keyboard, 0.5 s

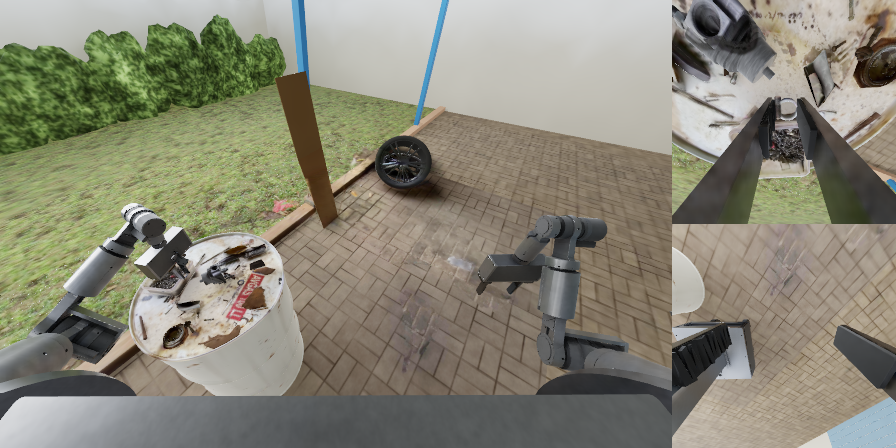R 541 696 411, 3 100 -1, 100 -3 0, 96. L -572 724 497, 0 100 0, -21 0 -98, 19. Base. Camera 850, 0 69 73, 100 0 0

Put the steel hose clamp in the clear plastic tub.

L> a97 f25 w64 x12
